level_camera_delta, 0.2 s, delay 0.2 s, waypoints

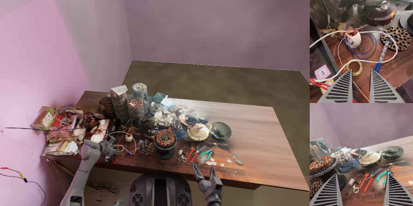R 271 1021 410, 0 35 94, 96 26 -10, 119. L -303 1155 597, 32 86 40, 79 0 -61, 44. Camera 1221, -2 73 68, 100 2 0

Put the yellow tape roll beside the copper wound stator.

R500500500500500500499 L496507506500500501500
